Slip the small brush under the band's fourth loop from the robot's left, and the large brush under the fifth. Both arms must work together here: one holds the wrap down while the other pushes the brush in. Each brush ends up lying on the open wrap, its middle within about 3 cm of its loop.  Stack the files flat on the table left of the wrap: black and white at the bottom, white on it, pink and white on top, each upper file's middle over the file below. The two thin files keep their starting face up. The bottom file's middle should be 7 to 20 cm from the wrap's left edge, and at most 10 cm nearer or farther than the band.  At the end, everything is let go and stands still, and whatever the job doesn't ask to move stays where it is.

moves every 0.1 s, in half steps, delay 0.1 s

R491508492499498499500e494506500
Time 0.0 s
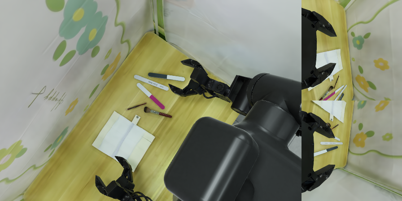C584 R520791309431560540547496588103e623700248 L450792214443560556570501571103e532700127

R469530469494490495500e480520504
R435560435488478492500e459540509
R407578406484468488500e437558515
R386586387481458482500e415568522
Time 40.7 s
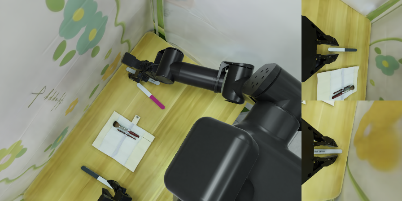C584 R476829317460590519543500590035e567722284 L449819186450581531552499586034e524703126

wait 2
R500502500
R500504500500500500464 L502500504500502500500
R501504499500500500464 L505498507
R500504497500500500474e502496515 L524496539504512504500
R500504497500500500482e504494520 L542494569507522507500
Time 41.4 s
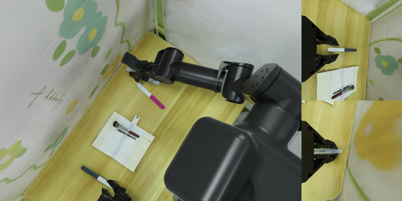C584 R476829317460589519543501590018e567722285 L450818188449579533555500584034e524703126

R501500501501498499482 L566496596512528505500
R504496501501500499482 L573492613513532507500
R504476498 L577490620514534508500
R501458496 L577490620514534508500
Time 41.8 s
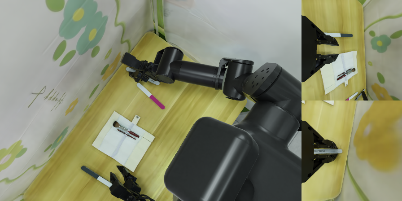C584 R476828317461590519543499590018e568721286 L463816209454573550572498570034e524705128

R505454483501516501490 L576492619513534507505
R510458468501530501490e531508466 L574490620514534508505
R518478433496544502490e526514434 L573488622514534508505
R524490427499552501490 L574488620514536508500
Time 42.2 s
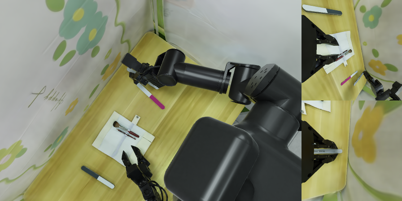C584 R478819314465589529560497580018e573723279 L478814232464565566586497550038e522710134

R526500410496558502490 L570486622514534508500
R529500410494560500490 L567490619513532509500
R526498415496560502490e502498448 L554496604510524507500
R526500418497556500490 L539504588507516504500
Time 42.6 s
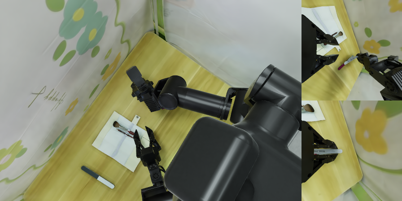C584 R483818298479589540589500546018e573724263 L491812253475557578595499531039e520715142

R520502434499538499490 L521506560504508501500
R509502451500524500490 L512506541e478516526
R501500479500512500490 L505504518e479508511
R497500492 L505502507
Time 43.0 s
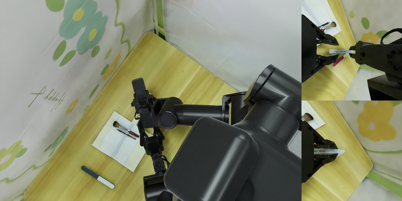C584 R487818288489590543596499526018e572724260 L493813262478555580596499528039e518719148

R497498500
L504502501
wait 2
L503506503
L503512506
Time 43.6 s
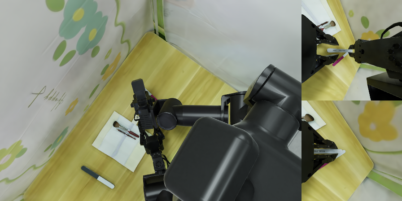C584 R486818289489590543596499526018e572724260 L494813262478556580596499527039e516719149

L503518508
L503524511500500503500
L503520508500500503461e480510519
L502510507500500500461e476506511
